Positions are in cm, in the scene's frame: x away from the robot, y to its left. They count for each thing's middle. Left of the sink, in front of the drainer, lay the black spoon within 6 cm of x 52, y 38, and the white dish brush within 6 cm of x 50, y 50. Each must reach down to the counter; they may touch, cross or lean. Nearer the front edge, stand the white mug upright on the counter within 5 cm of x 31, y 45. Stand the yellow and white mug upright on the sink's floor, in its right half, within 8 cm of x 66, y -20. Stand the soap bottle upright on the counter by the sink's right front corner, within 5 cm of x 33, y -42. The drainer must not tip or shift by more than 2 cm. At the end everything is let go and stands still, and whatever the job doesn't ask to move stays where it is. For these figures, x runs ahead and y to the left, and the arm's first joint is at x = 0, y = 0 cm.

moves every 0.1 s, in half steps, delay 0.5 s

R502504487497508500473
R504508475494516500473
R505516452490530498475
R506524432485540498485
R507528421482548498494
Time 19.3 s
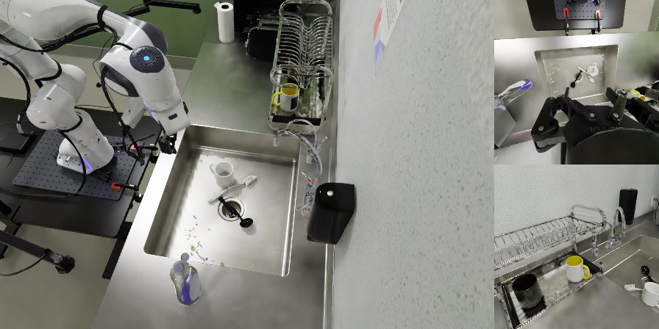C556 R447702407501599517526484595088e340619448

R507530415480550499500
R508530417480552499500
R510530416480552499500
R510528416480554499500
R510528416480554499500
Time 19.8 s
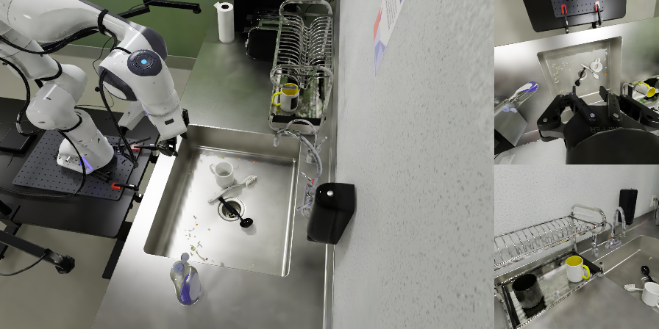C556 R448704402503599513539487591060e340619448

R510528416480554499500
R511528417479552498500
R513528416479552498500
R513528416480552496500
R513526416482552498500
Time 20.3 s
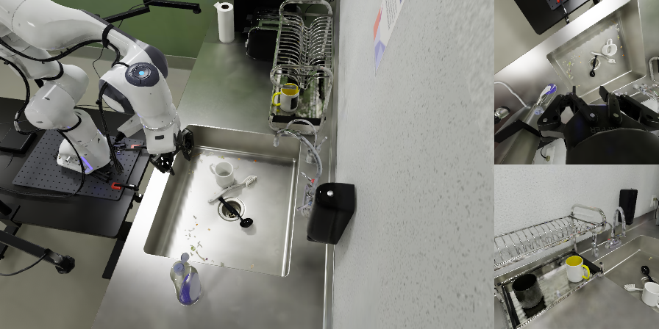C556 R449709387506600500566496575060e343619447

R514524414480554499500
R516522410480554499500
R520522409479554498500
R521522408479552498500
R520522406479552498500
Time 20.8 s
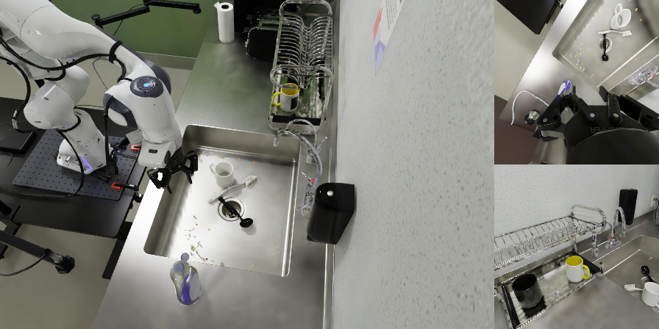C556 R450715372505599487587502550060e349620445

R520522406480552499500
R519522405480554499500
R519522402479554498500
R519522405480550499500
R518516424483538499500
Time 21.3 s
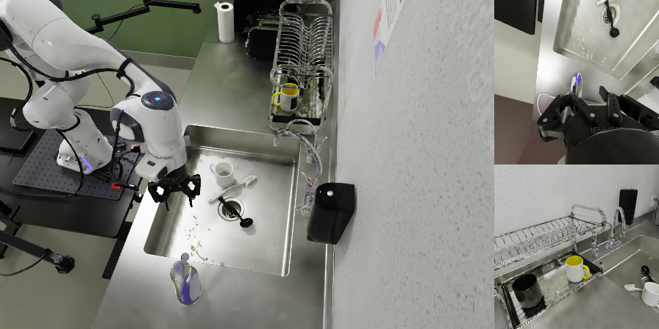C556 R451720359500597475598505519060e357622442

R516512434486532499500
R513506443487528501500
R511502447487526501500
R508502452489524502500
R506500462491520502500
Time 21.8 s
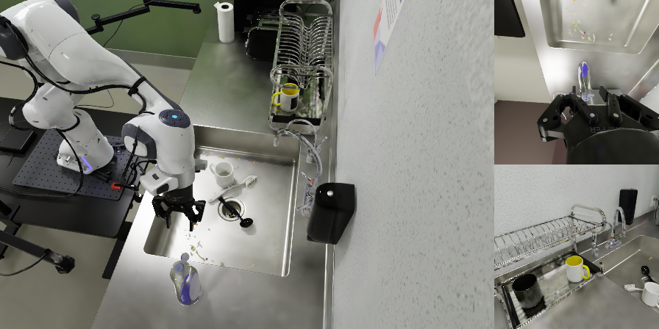C556 R452725345492594467599504486060e367625437

R504498466493516504500
R504498469493516504500
R503496470493516504500
R503498470493516504500
R503496473493514504500
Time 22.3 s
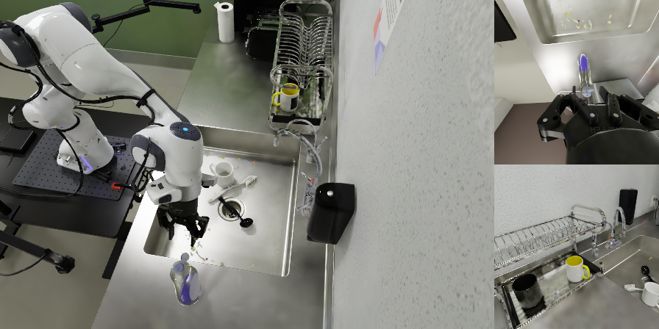C556 R454728337488592463596501471060e374629434

R502496479496510504500
R502494485496506504500
R501492489496504504500
R500490492
R500490492
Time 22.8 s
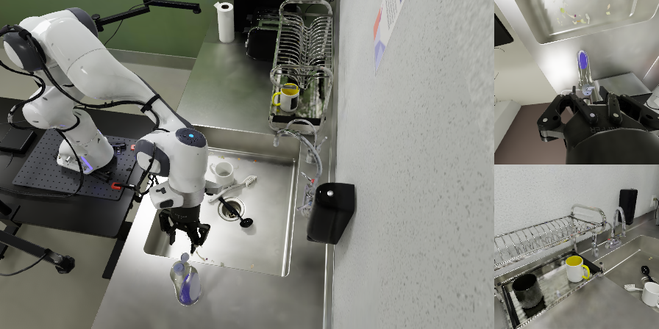C556 R454729333485591462593500463060e377631432

R502492493
R500496494
hold
hold
hold
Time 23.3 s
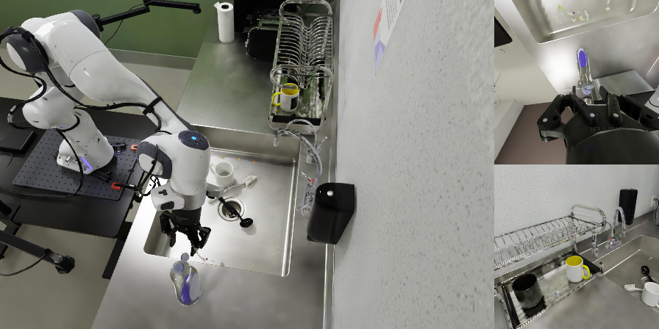C556 R454729331483591461592500461060e379632431

hold
hold
hold
R498512491
R495524480
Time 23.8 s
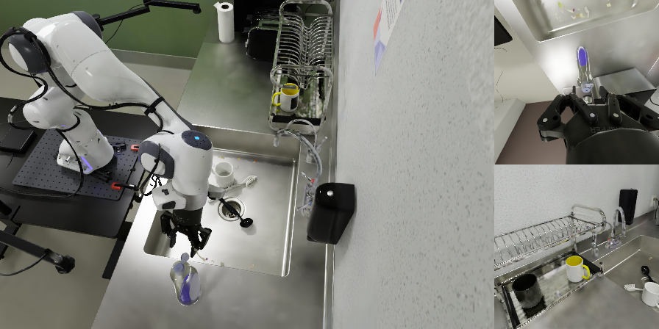C556 R455728330482590460592501460060e380632431

R493536471
R496540466
R500540465
R503534468
R504528472502496496500
R505522476503496494500
R507518478503496494500
R507518480503496494500
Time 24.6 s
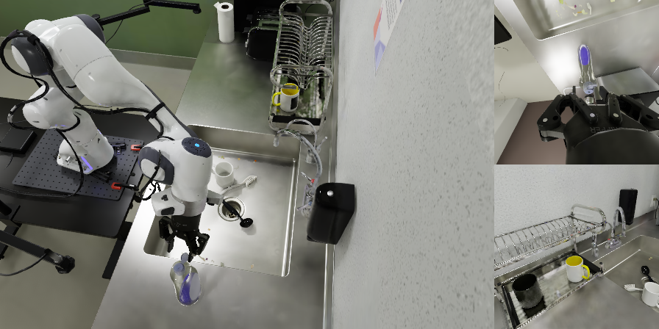C556 R452732328480589460591502459060e381634430

R508520482503496494500
R508520485503494494500
R509516486503494494500
R509512489503494494500
R509508492503496494500
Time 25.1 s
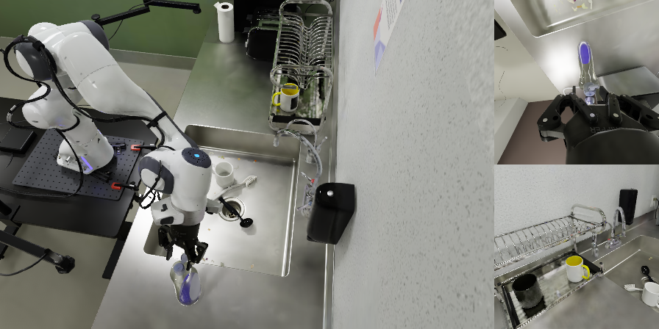C556 R451736324479589460591502458060e383636428

R509506492505496493500
R507504493505496493500
R509506495505496493500
R507506496503496494500
R504506499
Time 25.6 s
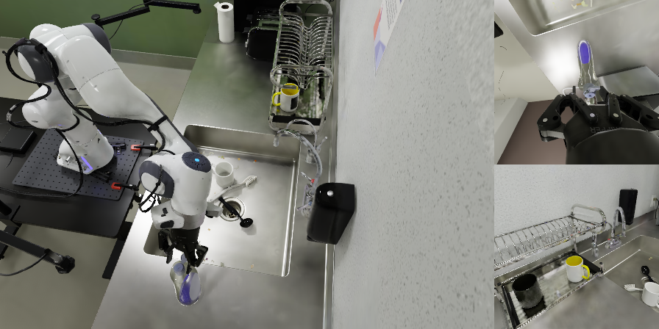C556 R451738323479589459591502458060e384637427

R504504502
R503502506
R503500506
R501500504
hold
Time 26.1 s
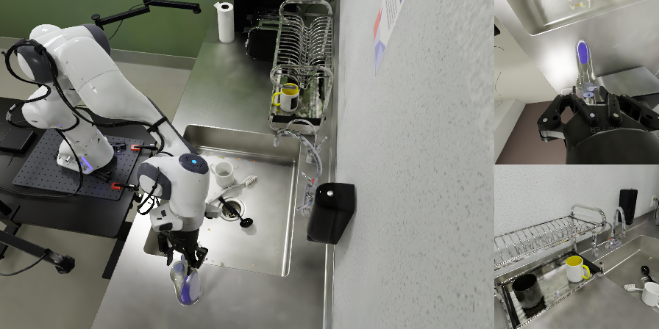C556 R452738321481590460591501459060e384637426

hold
hold
hold
hold
hold
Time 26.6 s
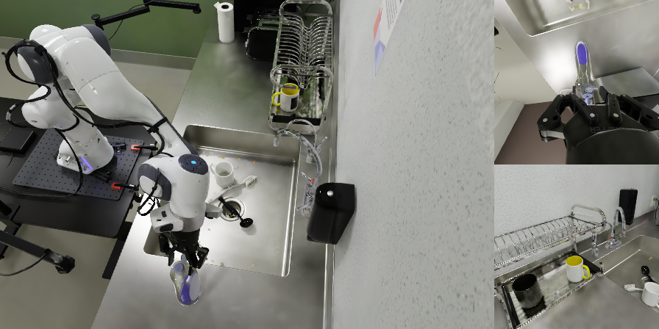C556 R453739322482590460592500460060e384637426

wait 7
R499498501500500500460
R499498501500500500460
R499498501500500500460
R499500501500500500460
R497500503500500500462
R497500503501500501471
R499502501501500501476
R499502501501500501477
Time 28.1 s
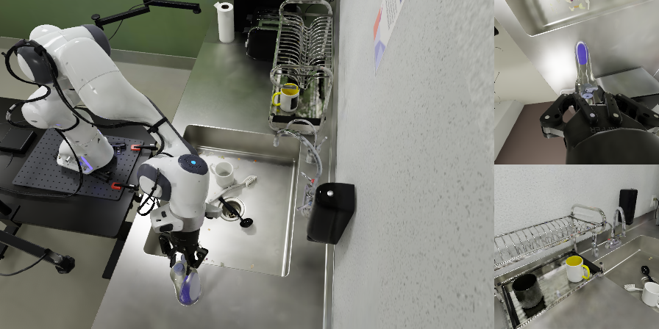C556 R453739321482590460592500460043e384637426

R499502501501500501477
R499502501501500501477
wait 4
R499494501
R499486501
R494466503500498500490
R493446504500496500490
R484440506500492500490
R478432506499488499490
R470436506497482497490
R461444508496478496490
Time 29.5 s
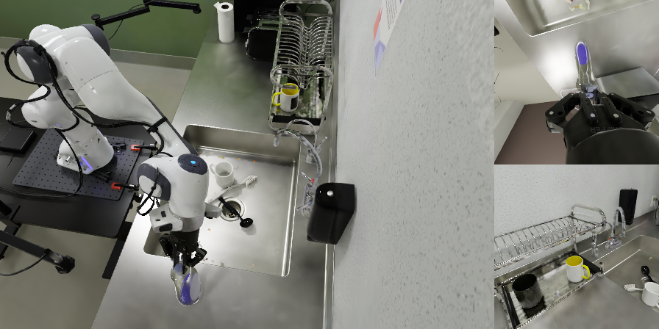C556 R452739322482590461592500460023e384637426

R451452509493472495490
R446458509492466494490
R439460513492462494490
R433458515492458494490
R430456518492458494490
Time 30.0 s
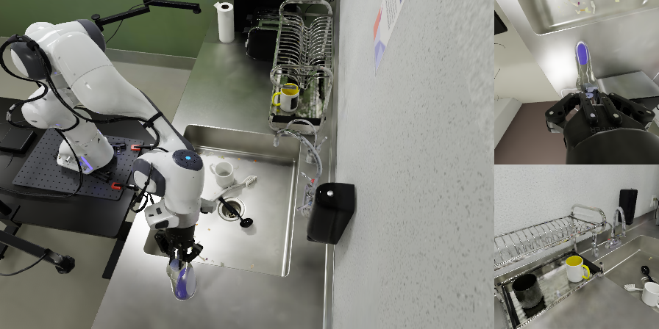C556 R449735324482591463594504465023e380634428

R430456518490456492490
R431456519492456491490
R434456519492456491490
R435456521492456491490
R437456520492456491490
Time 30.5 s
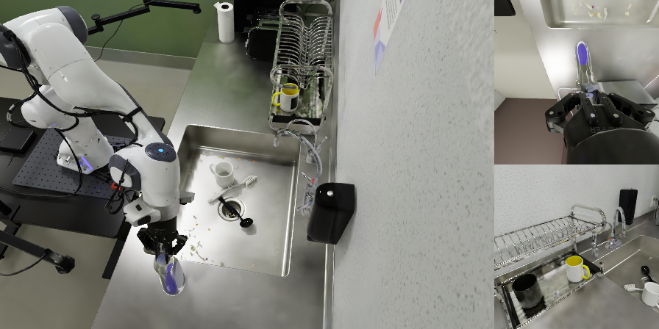C556 R439735327490591461599504484023e370628431

R440456520492456491490
R440456520491458490490
R447456516491460490490
R454458515492464488490
R464464511492468488490
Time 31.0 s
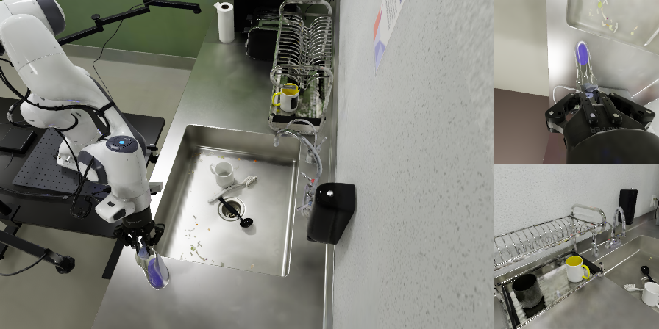C556 R425735332500592461599504509023e356622436

R473470509492474488490
R486480502492480488490
R494486497492484488490
R503488492492488488490
R509480486492492488490
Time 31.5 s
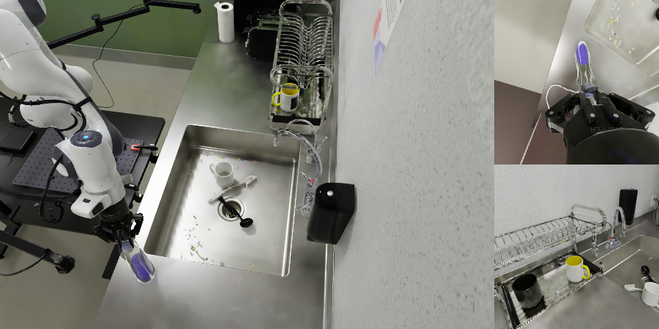C556 R412735337509592462594504533023e343620441

R514478482491496487490
R515480481492498488490
R516486482492498488490
R515488484493498490490
R515492484493498490490
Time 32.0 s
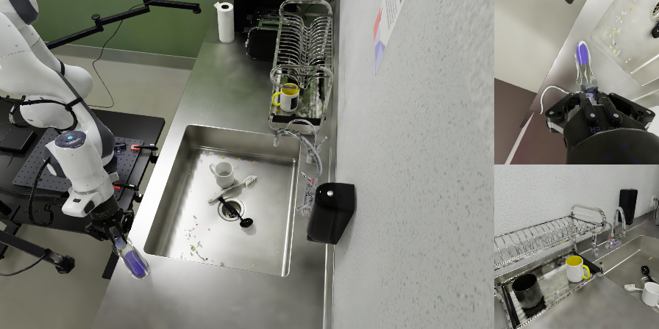C556 R407738340513592464590504543023e339620443

R515496484495498491490
R516496485493498493490
R516496485493500493490
R516496485493500493490
R516496485495500494490
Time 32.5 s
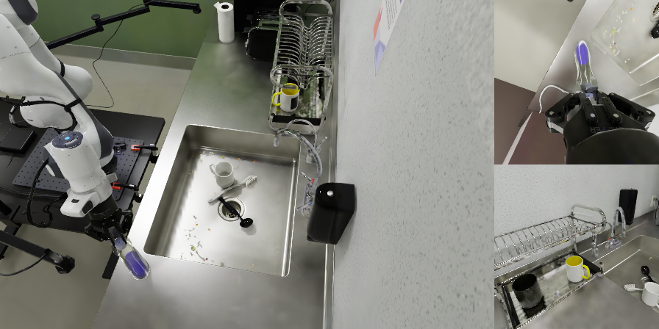C556 R407738340515592463590503544023e338620443

R516496485495500494490
R515496487495500494490
R515496487495500494490
R510496488
R506496492
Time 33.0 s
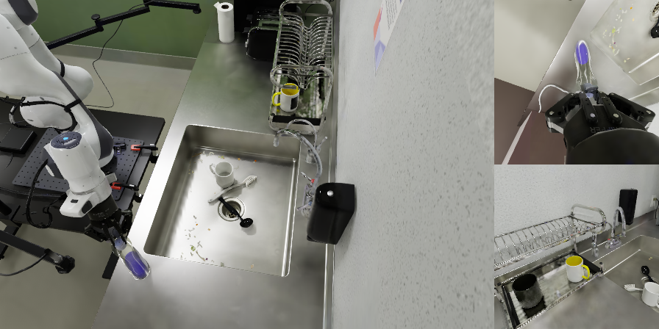C556 R407738340516592463590502544023e338620442

R503496494
R503496494
R504496496
R503496497500502500537
R503496497500502500537
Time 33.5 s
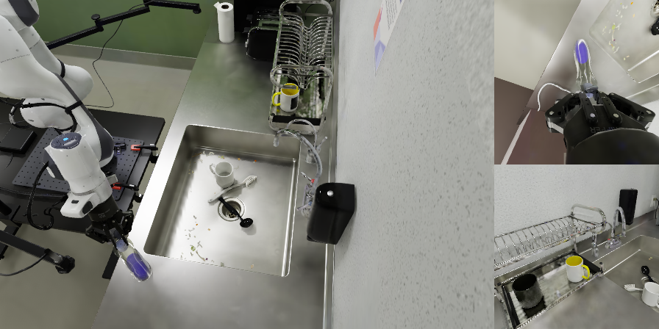C556 R408738338519590461589501545023e339620442

R503496497500502500537
R499498499501500501528
R496504501501500501519
R493506504503500503511
R493506504
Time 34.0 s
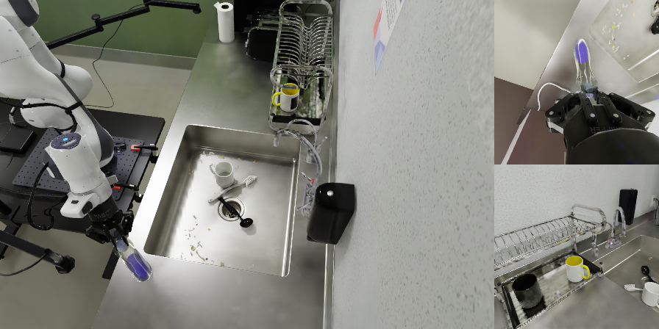C556 R408738338519590461589500545028e339620441

R493506504
R493506504
R494504503
R497502503
hold
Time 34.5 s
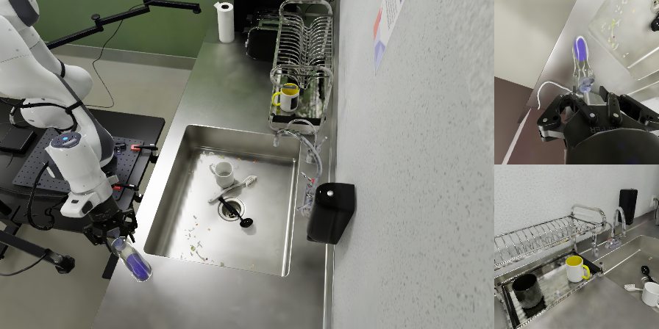C556 R409737337520590460590500544060e339620441

hold
hold
R491486519
R481472539
R480466567500496500500
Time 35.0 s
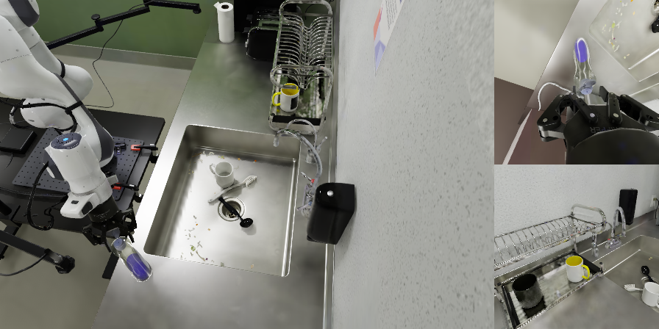C556 R408738338519590461590500544060e339620442

R481462593500496500500
R483466597
R498490596501494499500
R513514591503490500500
R524536586504488502500
R522536566503492503500
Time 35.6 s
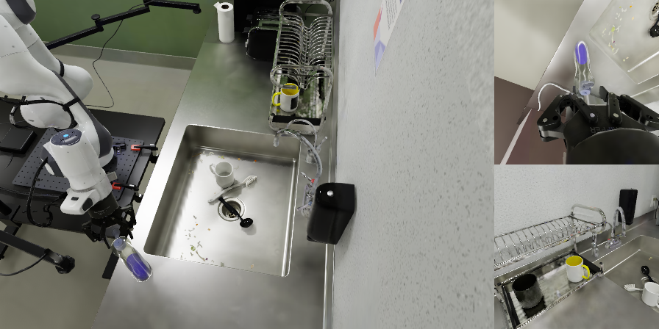C556 R407736341517591462589502546060e336620444

R529538565503492503500
R537542564503490503500
R545550570504488504500
R540542556503490503500
R543546556501490501500
